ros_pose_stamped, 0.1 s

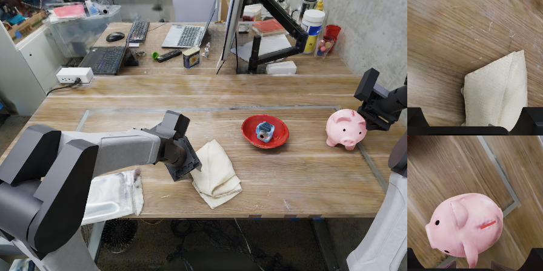R 464 -511 128, 50 15 -85, 76 -54 36, 50. L 339 55 41, 47 -23 -85, 33 -85 41, 41. Camera -73 25 639, 69 0 -72, -1 -100 -1
right_pose: {position: {x: 0.4639, y: -0.5114, z: 0.1280}, orientation: {x: 0.836, y: 0.477, z: 0.265, w: 0.064}}
right_gripper: {position: 0.0501}
left_pose: {position: {x: 0.3392, y: 0.0550, z: 0.0412}, orientation: {x: 0.938, y: 0.213, z: 0.213, w: 0.169}}
left_gripper: {position: 0.0414}

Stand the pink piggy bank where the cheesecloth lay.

right_pose: {position: {x: 0.4697, y: -0.5078, z: 0.1179}, orientation: {x: 0.835, y: 0.477, z: 0.268, w: 0.059}}
right_gripper: {position: 0.0498}
left_pose: {position: {x: 0.3420, y: 0.0540, z: 0.0393}, orientation: {x: 0.938, y: 0.209, z: 0.218, w: 0.170}}
left_gripper: {position: 0.0417}
